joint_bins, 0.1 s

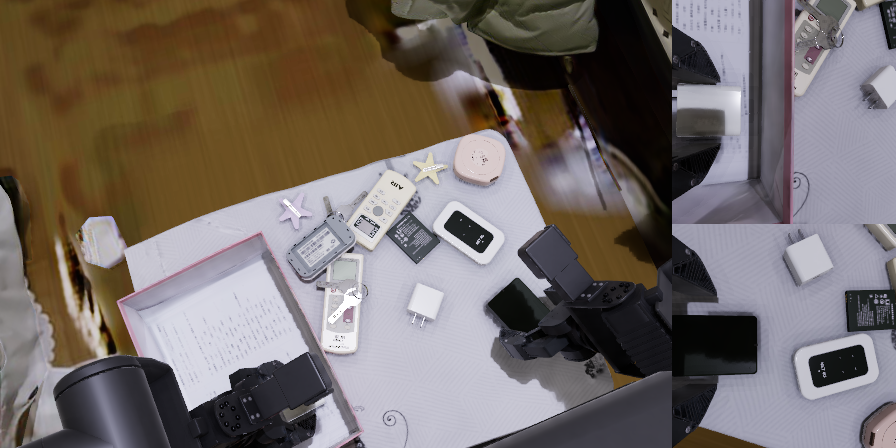R joints -43 -76 97 -129 -89 24 -43, 222 -240 38, 25 11 -96, 40 -92 0, 79. L joints -53 58 -103 -130 45 48 6, 207 95 33, 8 -40 -91, -98 -19 0, 58. Camera 159 55 905, 29 -9 -95, -29 -96 0

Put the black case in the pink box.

128 128 128 128 128 128 128 188 128 129 128 127 128 128 128 139
